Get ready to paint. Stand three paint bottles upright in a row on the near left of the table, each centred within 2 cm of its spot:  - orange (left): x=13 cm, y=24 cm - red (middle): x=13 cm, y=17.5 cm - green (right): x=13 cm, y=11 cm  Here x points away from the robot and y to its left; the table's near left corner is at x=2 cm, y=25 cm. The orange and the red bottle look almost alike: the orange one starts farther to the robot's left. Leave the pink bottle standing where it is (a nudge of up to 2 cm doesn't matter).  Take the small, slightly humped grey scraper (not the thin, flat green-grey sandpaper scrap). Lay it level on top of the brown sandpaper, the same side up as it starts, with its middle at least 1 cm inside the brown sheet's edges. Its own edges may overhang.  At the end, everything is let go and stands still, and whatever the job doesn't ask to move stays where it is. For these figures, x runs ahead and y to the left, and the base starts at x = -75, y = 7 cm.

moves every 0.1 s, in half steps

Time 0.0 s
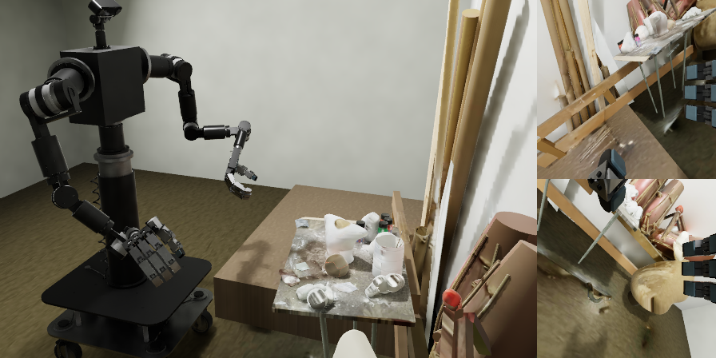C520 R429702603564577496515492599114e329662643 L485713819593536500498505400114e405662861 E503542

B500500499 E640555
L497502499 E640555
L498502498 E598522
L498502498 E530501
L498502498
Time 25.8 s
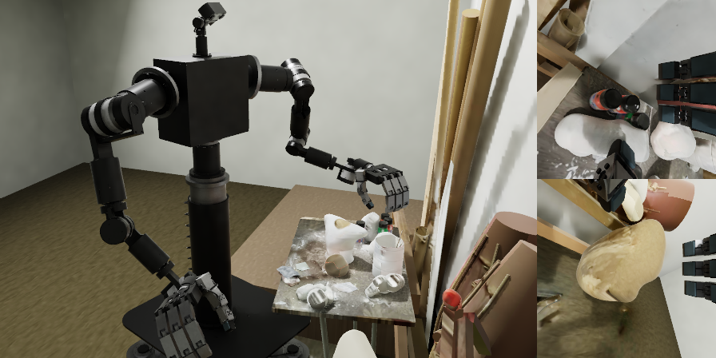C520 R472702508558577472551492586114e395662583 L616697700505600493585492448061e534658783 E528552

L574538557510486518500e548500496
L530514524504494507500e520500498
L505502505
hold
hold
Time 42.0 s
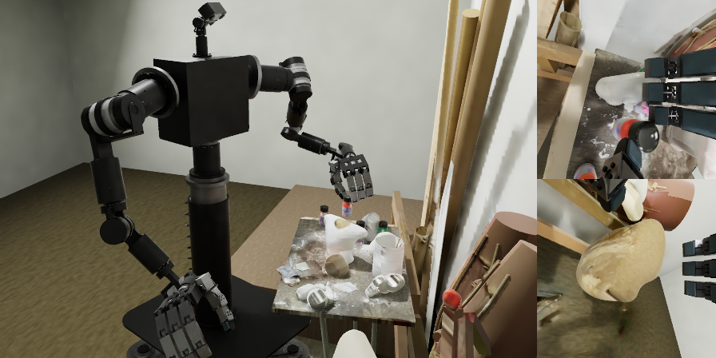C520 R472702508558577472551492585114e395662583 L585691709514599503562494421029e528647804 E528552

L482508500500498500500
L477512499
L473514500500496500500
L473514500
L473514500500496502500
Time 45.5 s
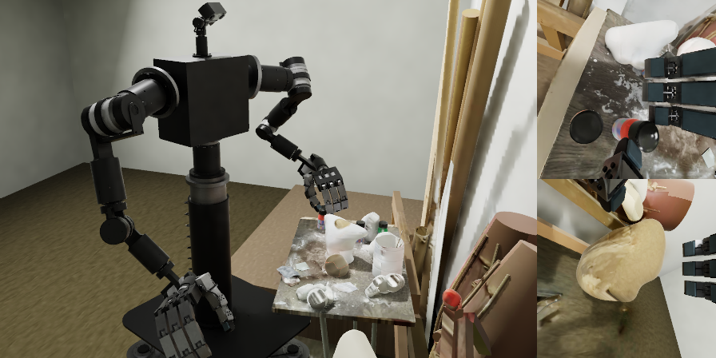C520 R472702508558577472551492585114e395662583 L561704708514599505569493428029e500643797 E528552

L494504501500498500500
L496504499
hold
hold
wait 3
L498510500
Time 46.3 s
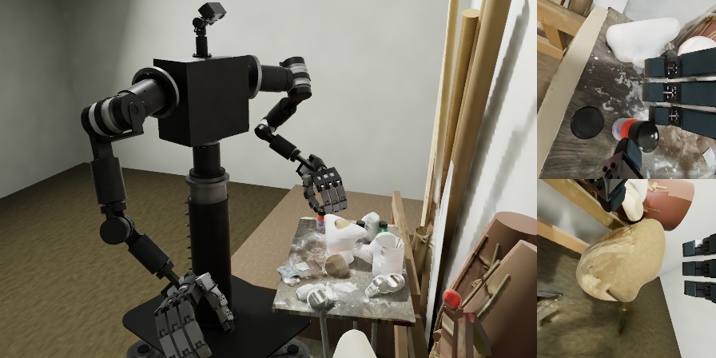C520 R472702508558577472551492585114e395662583 L560706709514599505569494428029e499643796 E528552

L497520503
L498514500
L500508500
L500508500
L498506500500500500515
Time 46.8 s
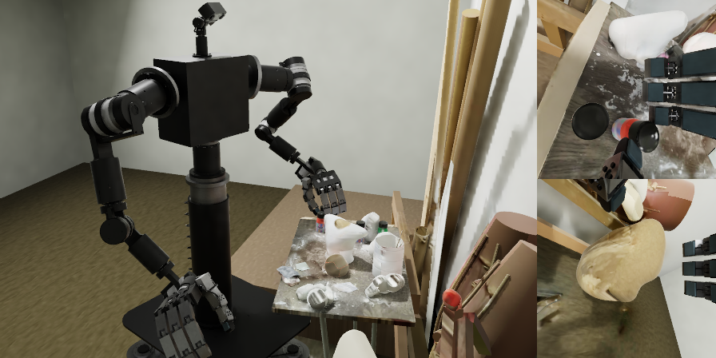C520 R472702508558577472551492585114e395662583 L559708709514599505569494428034e499644795 E528552

L498504502500500500515
L497498507500500500522
L496494511500500500517
L497484507500500502505
L500476502
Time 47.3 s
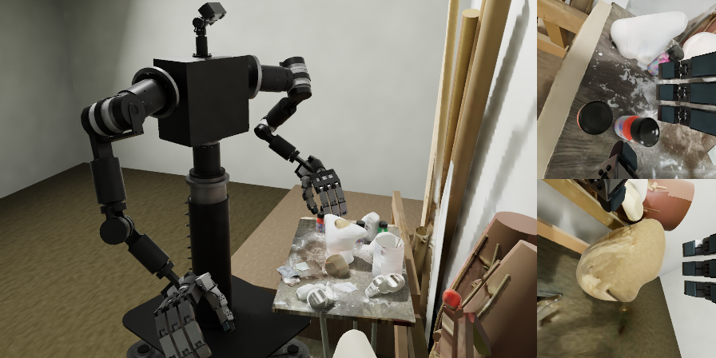C520 R472702508558577472551492585114e395662583 L559707710513599505569494428060e498642796 E528552

L500472500
L500472502
L500472502
L500484500
hold
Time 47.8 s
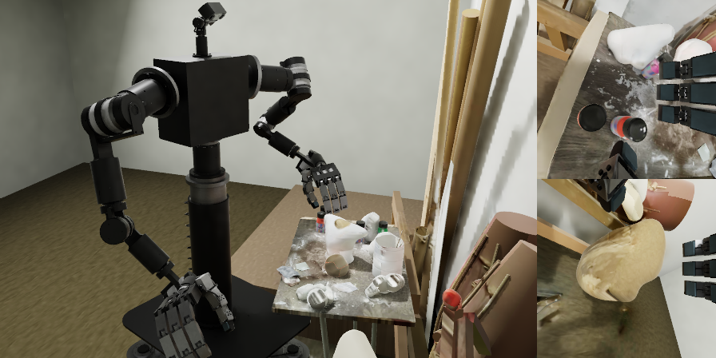C520 R472702508558577472551492585114e395662583 L559701710514599505569494428060e498641799 E528552

hold
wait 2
L503498495498504498500e508506500
L512490481493516495500e537522500
L525476464488530490500e578540499
L539462453484540485500e613550494
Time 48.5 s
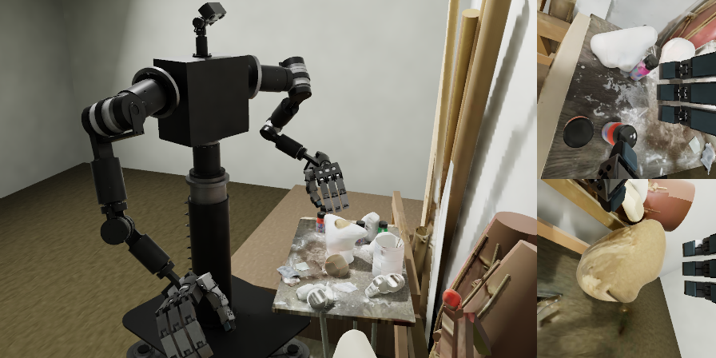C520 R473702508558577472551492586114e395662583 L562697706518598497558487419060e509645798 E528552

L553452452484550481500e644550485
L567442459485554479500e668542474
L579432469489554476500e677526466
L586424481494552473500e675506460
L586422492498546472500e661488459
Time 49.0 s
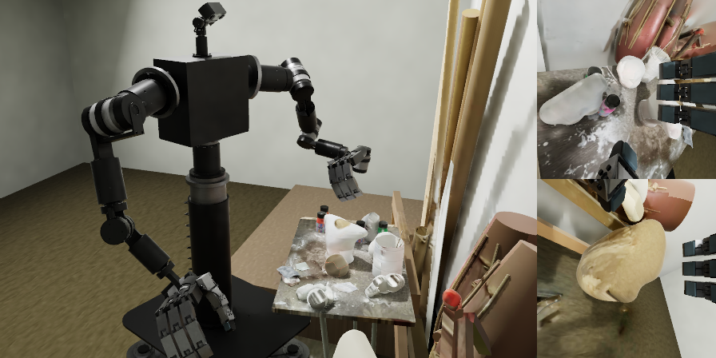C520 R473702508558577472551492586114e395662583 L580681698530592476511472405060e549653791 E528552

L580428499498538474500e635476462
L562440505502528479500e602474470
L538462504501516487500e559482481
L515486501501506494500e521492493
hold
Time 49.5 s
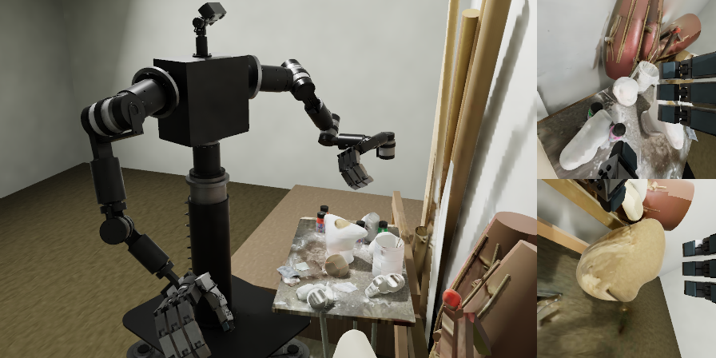C520 R472702508558577472552492585114e395662583 L592670698537588470490472405060e570648784 E528552

hold
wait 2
L507504496e503502495
L522516487502496502500e512502479
L541532474507494503500e522502462
L555544463511494504500e535500445
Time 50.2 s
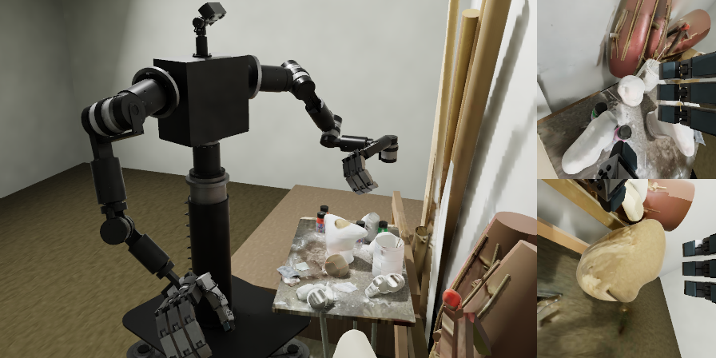C520 R473702508558577472551492586114e395662583 L597676695536590475494476403060e572648779 E528552

L562552458515494503500e544494431
L564556457519494504500e547488426
L561556462521496504500e553478423
L555550472523500503500e554470427
L549544481525502503500e553464431
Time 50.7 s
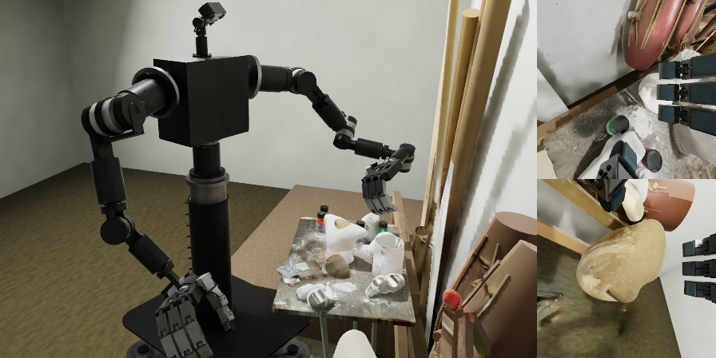C520 R473702508558577472551492586114e395662583 L612691686534594494498494400060e584644762 E528552

L543534491525502501500e547462441
L533524499521502502500e537464453
L523514503515502501500e528470467
L515506503510502500500e519480482
L506502501e508492492
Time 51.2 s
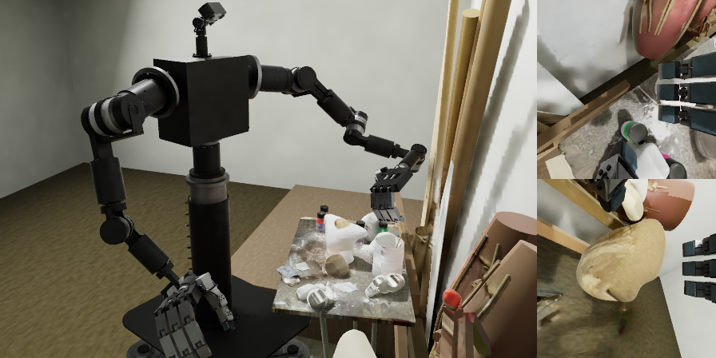C520 R472702508558577472551492585114e395662583 L619695686533594507496509400061e592637752 E528552

hold
hold
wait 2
L498510500
L498518500
L498520500
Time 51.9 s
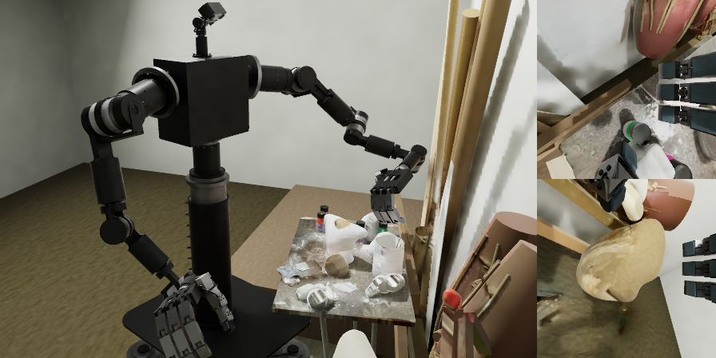C520 R472702508558577472551492585114e395662583 L619698686533594507496509401060e593636751 E528552

L498520500
L496518501
L496514501
L498514500
L500514500
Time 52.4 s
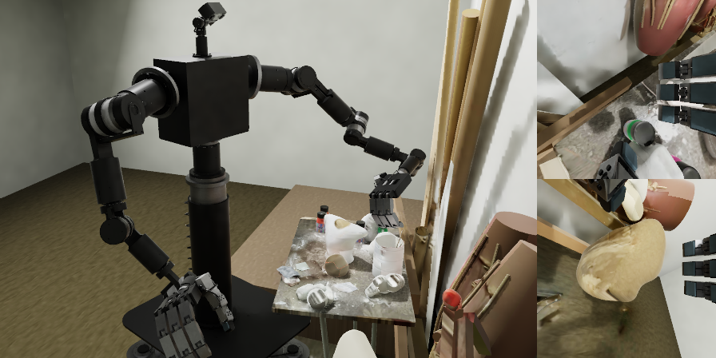C520 R472702508558577472551492585114e395662583 L618701687533594507496509401060e593636750 E528552

L500510500
L498508500
L498506500
L498508500500500500491
L500508498500498500491
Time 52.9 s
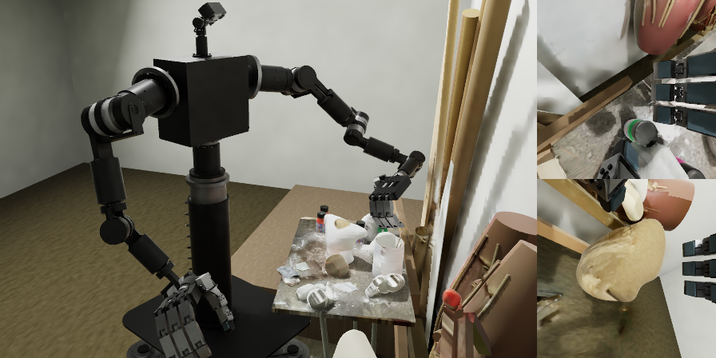C520 R472702508558577472551492585114e395662583 L618704687533594507496509401050e592636749 E528552

L500508498
L500506498
L498506498
L500504500
L500504500
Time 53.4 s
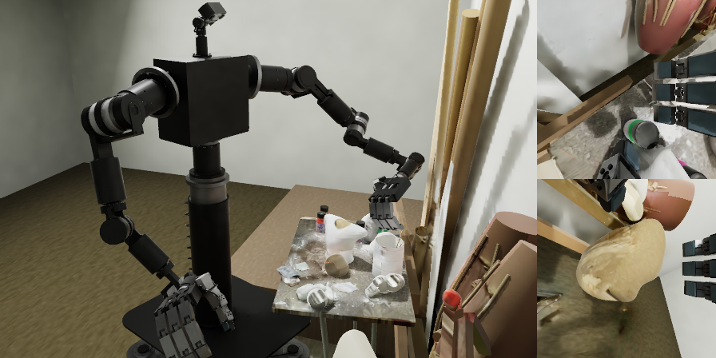C520 R472702508558577472551492585114e395662583 L618705686533594508497509401050e592636748 E528552

L500506500
L500506498
L498504498
L498504500
L500506500e504494491
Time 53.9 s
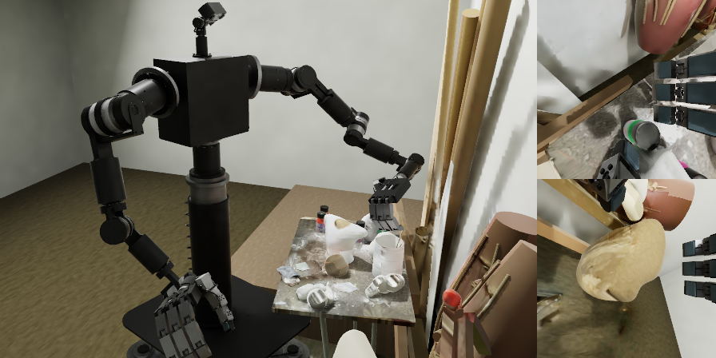C520 R472702508558577472551492585114e395662583 L618707686533594508497509401050e592636748 E528552

L500506500e506492489
L500504498
L500504498
hold
hold
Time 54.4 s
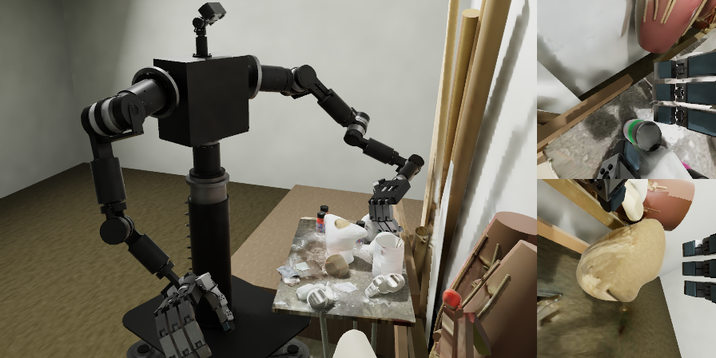C520 R472702508558577472551492585114e395662583 L618708686533594508497509401050e592636747 E528552

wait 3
L497504495500502500491
L492508490500502500491
L494506493500500500491
L498502498500500500488
hold
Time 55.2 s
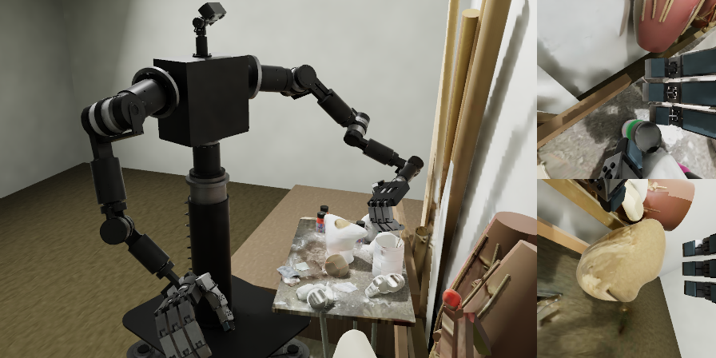C520 R472702508558577472551492585114e395662583 L617709685533594507496509401029e592636746 E528552

hold
hold
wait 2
L506490501500498500500
L513480501
L512484499
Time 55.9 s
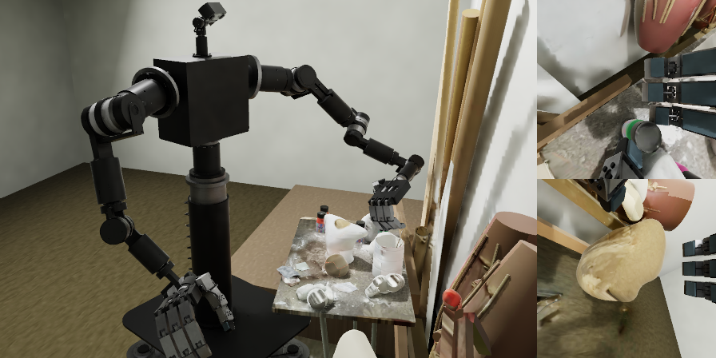C520 R472702508558577472551492585114e395662583 L618707685533594508497510401029e592636747 E528552

L508480500500498500500
L504474501
L505474503
L505472503500498500500
L504472501
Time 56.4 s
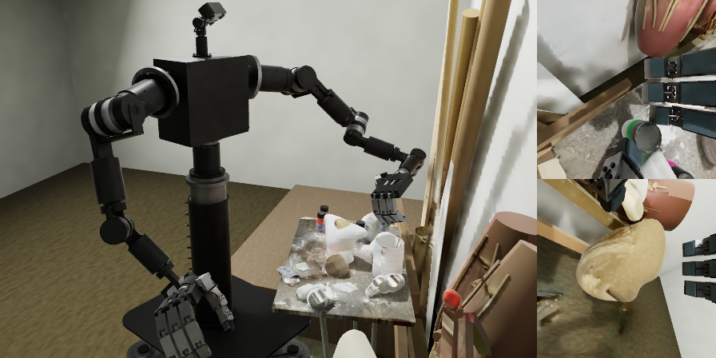C520 R472702508558577472551492585114e395662583 L619700685532594509498510400029e592636750 E528552

L504474501
L505472503498498500500
L505480503
L502494502
hold
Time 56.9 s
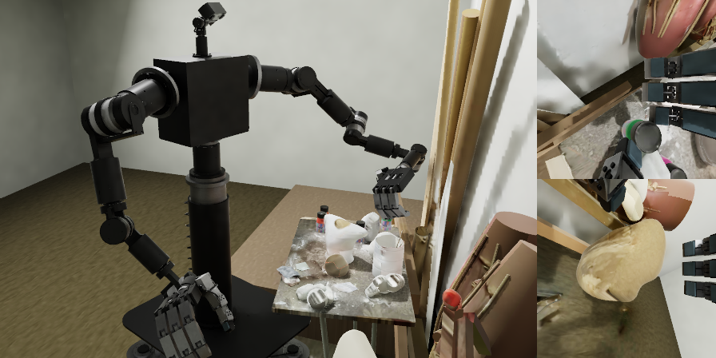C520 R472702508558577472551492585114e395662583 L620695685532594508499509400029e592637752 E528552

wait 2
L500502498500498498500e497504505
L503506493499494496500e490512512
L503512487498490492500e483518518
L504514481496486491500e474526530
L501514477494484489500e468528540
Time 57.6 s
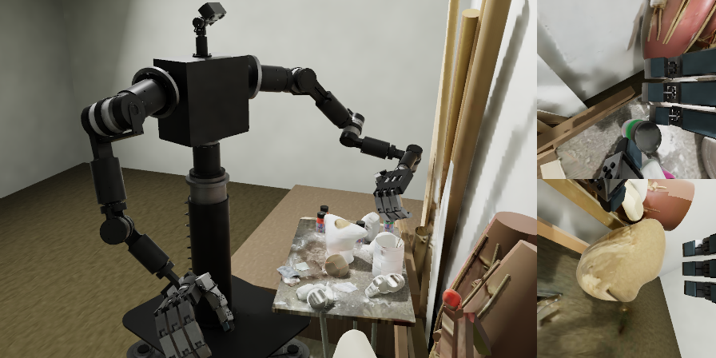C520 R472702508558577472551492585114e395662583 L621697682538592509508507401029e588641757 E528552

L497508476489480488500e460532550
L487500478488478490500e454534559
L477492480489476494500e449528567
L468482485487476497500e448524571
L457474489484476500500e445518576
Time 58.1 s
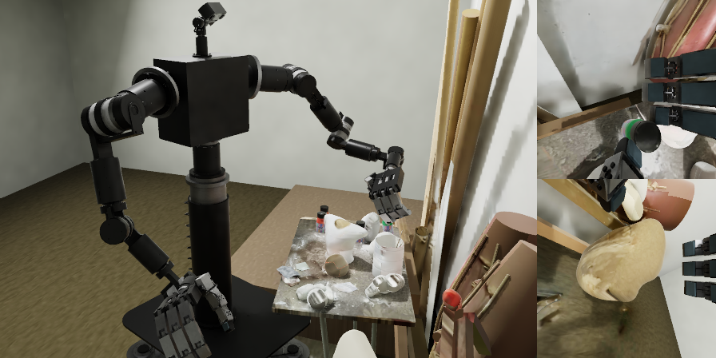C520 R472702508558577472552492585114e395662583 L618696677542590507526496403029e578647771 E528552

L448468495484476503500e446510578
L441462501485478507500e447502577
L440460505486480511500e452496572
L441460509489482513500e457490565
L443464511490486512500e464488557
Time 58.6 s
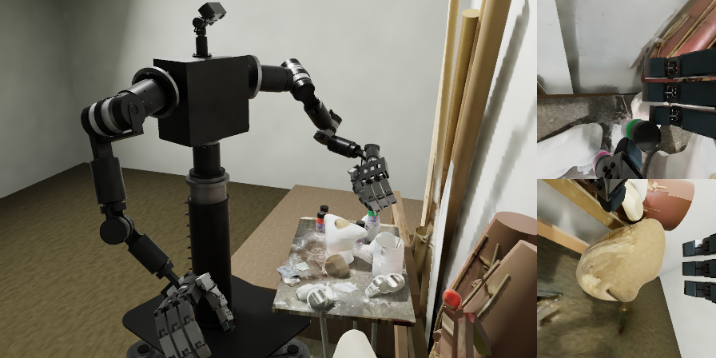C520 R472702508558577472551492585114e395662583 L602685676534594502545485412029e565648790 E528552

L449470511492488512500e470486548
L461476511496492509500e477488536
L477486507497496507500e488492521
L490494502e494496510
L496498501
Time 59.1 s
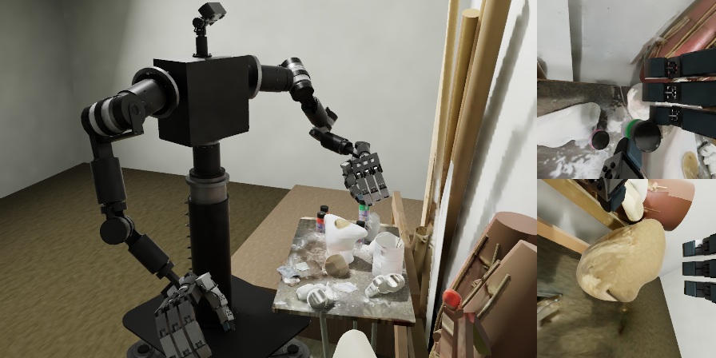C520 R472702508558577472551492585114e395662583 L595681678528596501551486415029e561646797 E528552

hold
hold
hold
hold
L496502501500498500500e492502502
L488512503498494500500e475506506
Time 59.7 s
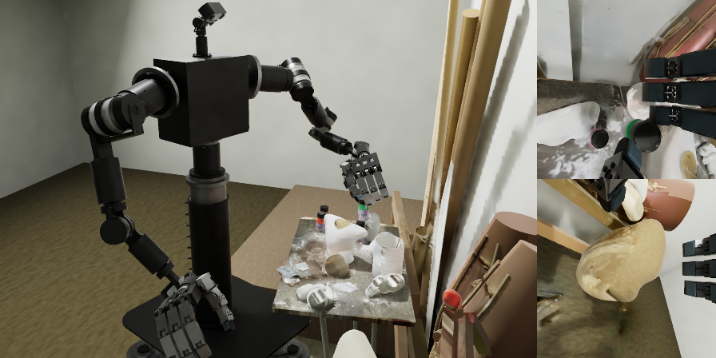C520 R472702508558577472551492585114e395662583 L595681678529596501552485416029e558646797 E528552

L477524505497488503500e448512507
L465536510495482505500e422516509
L458542513495476505500e400516510
L446546516495470507500e380512506
L441548519497466507500e367504501
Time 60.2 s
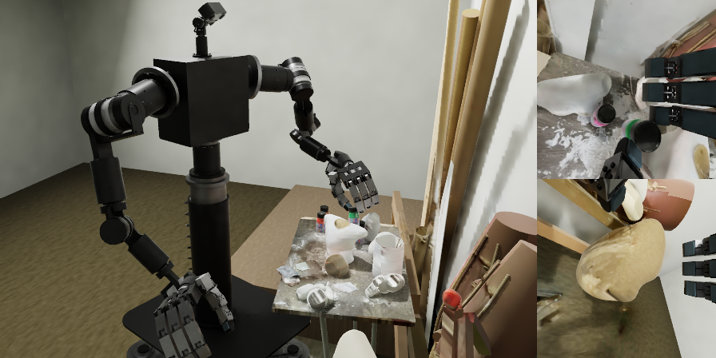C520 R472702508558577472552492585114e395662583 L585691681526596502568483429029e535649798 E528552

L436546525502464510500e357496495
L435542529505462511500e353484485
L436536533508462510500e354472477
L434532533511462514500e360462468
L436528535515464513500e369454462
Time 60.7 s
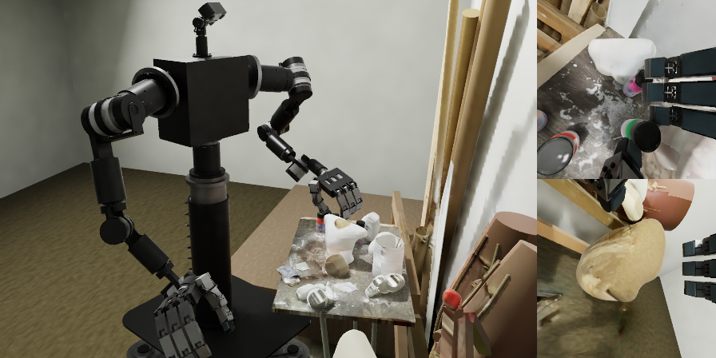C520 R472702508558577472551492585114e395662583 L568701689516597517589494454029e499643793 E528552

L440522534515466513500e382450457
L445516531515470513500e400448455
L450510525513474513500e419450457
L460506521512480510500e436458461
L469504515508486510500e454468469
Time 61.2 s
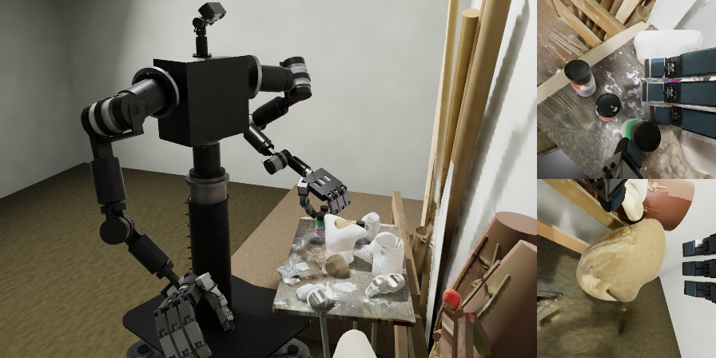C520 R472702508558577472551492585114e395662583 L556704695501595531597507476029e477632783 E528552

L481502508506492507500e475482481
L495502505e490492492
hold
hold
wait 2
L500510502
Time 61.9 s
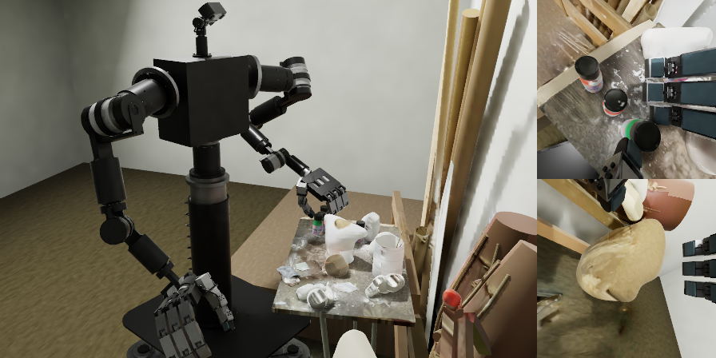C520 R472702508558577472551492585114e395662583 L555705696499594533597509478029e474630781 E528552

L498518502
L498514502
L500508500
L500506500
L500504500500500500515
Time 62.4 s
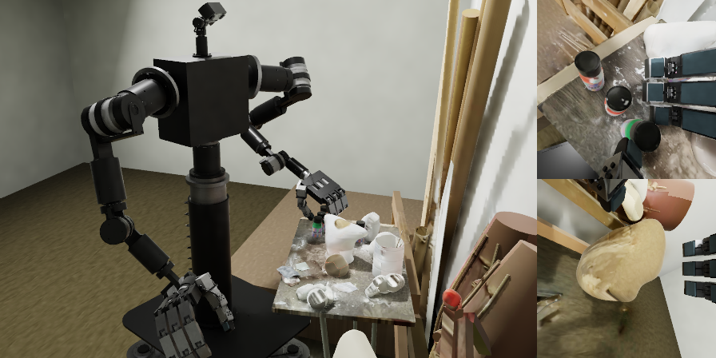C520 R472702508558577472551492585114e395662583 L554708697499594534597509478034e473630780 E528552

L498502502500500500515
L495496507500500500520e489488494
L492490510500500500515e485484497
L496482509502500498506
L498474502
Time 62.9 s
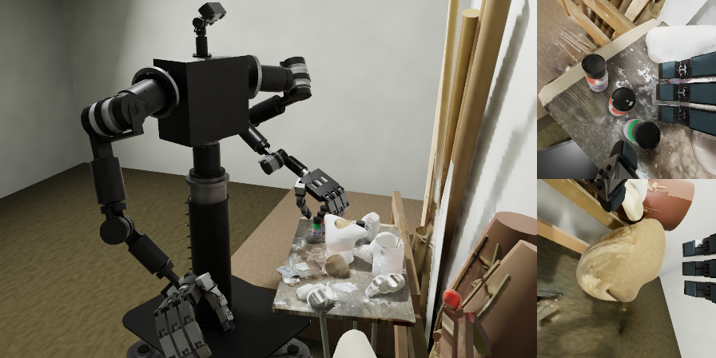C520 R472702508558577472551492585114e395662583 L553705698499594533597509479060e471628780 E528552

L500472500
L500474500
L500472500
L500484502
L500496502
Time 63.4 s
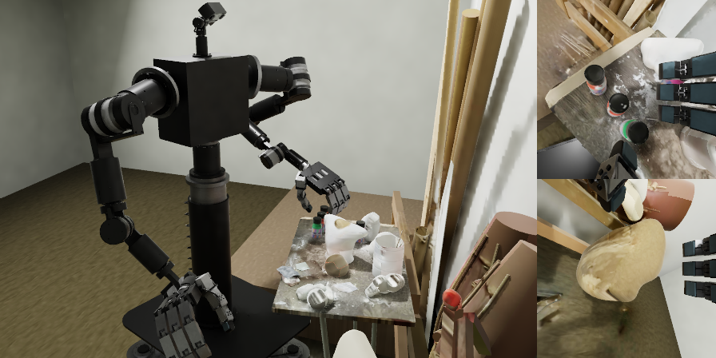C520 R472702508558577472551492585114e395662583 L554699698499594533597509479060e471626782 E528552

hold
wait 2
L499500504e499498504
L497500513498502498500e496488509
L494498528497506495500e489476517
L491494543496508491500e487464523
